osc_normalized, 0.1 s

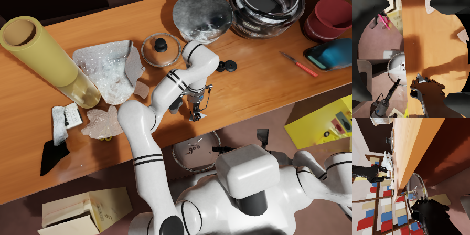R 173 -33 -74, 43 82 -38, -17 -34 -92, 8. L 313 33 49, -15 -1 -99, 99 3 -15, 30. Camera 94 164 801, 29 -8 -95, -26 -97 0

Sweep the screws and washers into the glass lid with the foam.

[0.000, 0.000, 0.000, 0.000, 0.000, 0.000, 1.00, 0.014, -0.003, 0.002, 0.000, 0.006, 0.008, 0.39]
